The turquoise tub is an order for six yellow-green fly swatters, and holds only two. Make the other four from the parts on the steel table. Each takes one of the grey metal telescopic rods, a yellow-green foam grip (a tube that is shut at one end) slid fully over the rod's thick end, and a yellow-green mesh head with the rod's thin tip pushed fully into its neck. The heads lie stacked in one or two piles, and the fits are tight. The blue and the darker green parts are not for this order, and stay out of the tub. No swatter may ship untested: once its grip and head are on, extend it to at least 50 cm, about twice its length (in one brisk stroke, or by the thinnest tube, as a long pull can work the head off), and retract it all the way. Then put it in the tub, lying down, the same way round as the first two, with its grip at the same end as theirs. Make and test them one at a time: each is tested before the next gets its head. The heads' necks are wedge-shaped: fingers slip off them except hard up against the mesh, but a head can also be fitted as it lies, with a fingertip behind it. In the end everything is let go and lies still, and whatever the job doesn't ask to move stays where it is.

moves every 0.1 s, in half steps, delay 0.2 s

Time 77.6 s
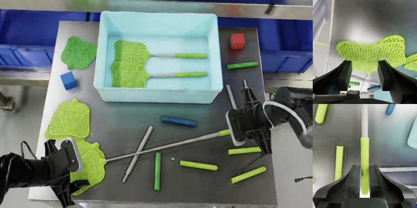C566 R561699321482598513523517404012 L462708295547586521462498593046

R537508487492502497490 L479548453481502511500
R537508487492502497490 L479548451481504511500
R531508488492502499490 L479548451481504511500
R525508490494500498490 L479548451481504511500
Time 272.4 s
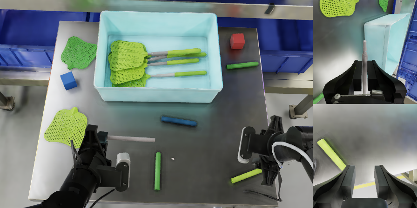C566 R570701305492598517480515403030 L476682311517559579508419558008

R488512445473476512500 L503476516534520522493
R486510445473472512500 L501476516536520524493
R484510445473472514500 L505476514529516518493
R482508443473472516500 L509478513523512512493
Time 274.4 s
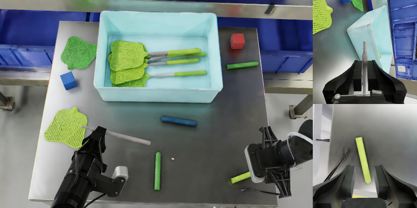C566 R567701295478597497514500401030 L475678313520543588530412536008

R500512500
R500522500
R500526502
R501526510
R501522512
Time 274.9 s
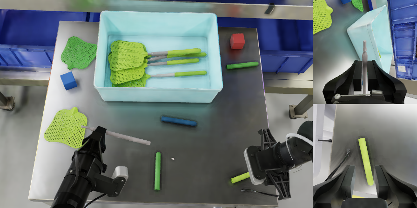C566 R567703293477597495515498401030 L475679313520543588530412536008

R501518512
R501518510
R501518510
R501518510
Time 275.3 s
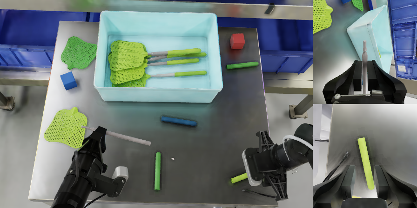C566 R567707294477597495514498401030 L475679313520543588530412536008

R501512510
R501506510
R501502508
R501500508
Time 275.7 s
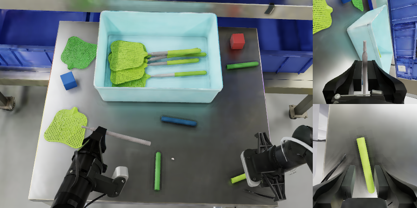C566 R567709294477597495514498401030 L475679313520543588530412536008

R500500506
R500500504
hold
hold
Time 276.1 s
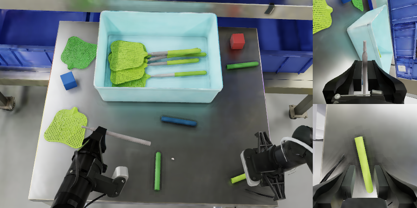C566 R567709294477597496514499401030 L475679313520543588530412536008

hold
R500498500500500498477
R500498500500500498477
R502500502500500498489
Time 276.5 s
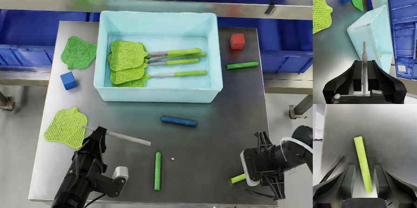C566 R567709295477597497514500401024 L475679313520543588530412536008

R504500502
hold
hold
R502500502500500500504
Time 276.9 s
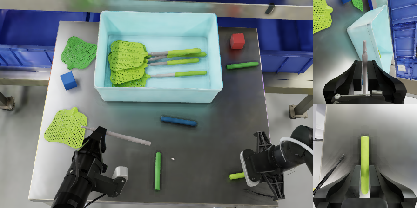C566 R567709295478597496515500401012 L475679313520543588530412536008

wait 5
R498476500
R494452502500502500500
R466446502498508506500
R436450502497512512500
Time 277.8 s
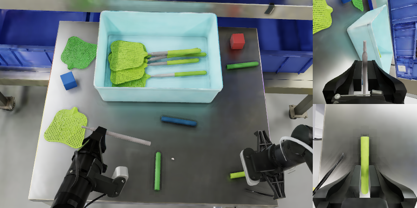C566 R567708295478598497515500401012 L475679313520543588530412536008

R422462503495512514500
R412466508495514516500
R406468508495516518500
R408470508493516518500
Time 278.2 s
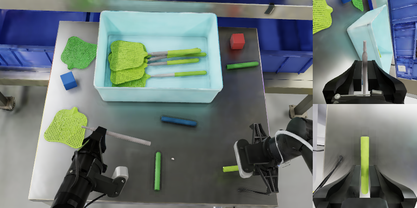C566 R560701297475597498510500400012 L475679313520543588530412536008

R406472508493518518500
R402470511495518518500
R404472510495518518500
R407470516497518520500
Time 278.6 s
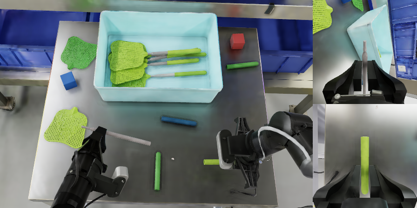C566 R547698300468595497502498400012 L475679313520543588530412536008

R413470518499518520500
R421472517501516518500
R431474515501514516500
R447478514501512514500
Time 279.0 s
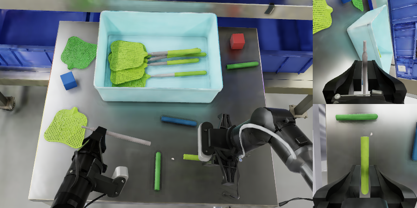C566 R534695301462592497495495400012 L475679313520543588530412536008

R455478513503510512500
R457478511503508512500
R459476511503508512500
R461476511503508512500
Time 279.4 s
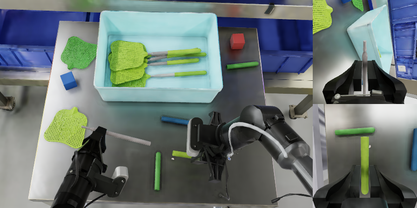C566 R528694302459591497490493401012 L475679313520543588530412536008

R463476511505508512500
R465478510505508512500
R464478508505508512500
R468478508505506512500
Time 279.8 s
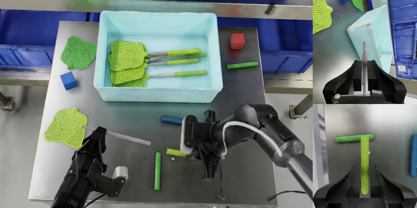C566 R525693303458591497489492401012 L475679313520543588530412536008

R472478508505506512500
R476478508505504510500
R478480507505504510500
R480480507505504510500
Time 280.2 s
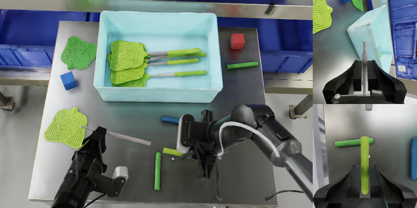C566 R523693303457590498487491401012 L475679313520543588530412536008

R482480505505504510500
R482480505505504510500
R484482505505504508500
R490484505504502506500
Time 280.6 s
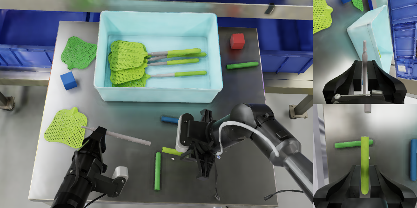C566 R522693303455589498486491401012 L475679313520543588530412536008

R494488502
R498492502
hold
hold
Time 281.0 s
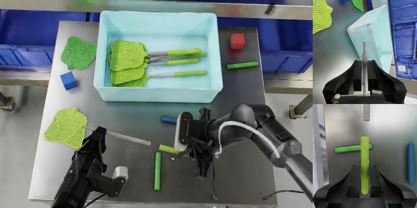C566 R520691304453588500486492401012 L475679313520543588530412536008

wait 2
R494500502
R488500503500502502500
R482500503500504504500
R482504503498504504500
R482504503
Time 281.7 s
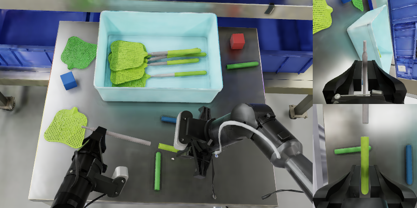C566 R520690304452588501485493401012 L475679313520543588530412536008

R482504503
R486504503
R492506503
R498508502
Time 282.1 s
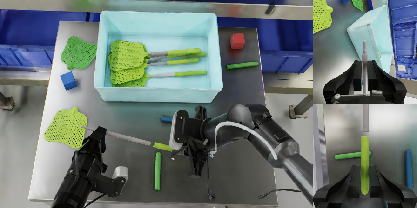C566 R517689305451587501485493401012 L475679313520543588530412536008

R500510502
R500508502
R500508502
R500506502
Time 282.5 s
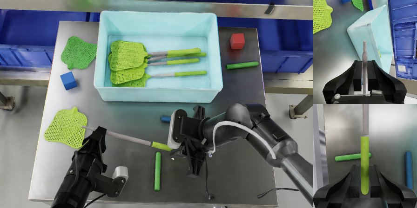C566 R516689305451587501485493401012 L475679313520543588530412536008

R500504500
hold
hold
hold
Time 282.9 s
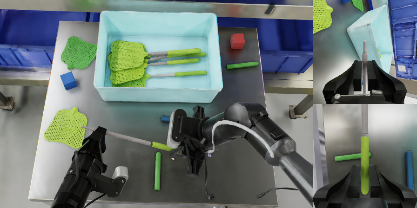C566 R516690305451587501484492402012 L475679313520543588530412536008

R496502500
R494502500
R494502500
hold
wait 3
